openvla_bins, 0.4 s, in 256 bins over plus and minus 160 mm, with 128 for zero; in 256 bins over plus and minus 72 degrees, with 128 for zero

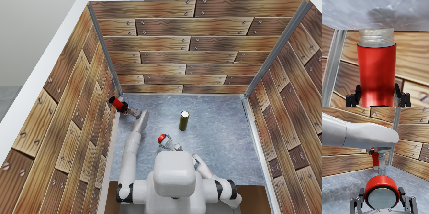R 14 238 1235, -77 -57 29, 64 -71 29, 68. L -345 -7 1418, -73 -25 64, -51 82 -25, 66. Camera 1302, -2 -56 -83

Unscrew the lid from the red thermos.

128 128 128 128 128 128 155 126 129 129 128 128 128 154
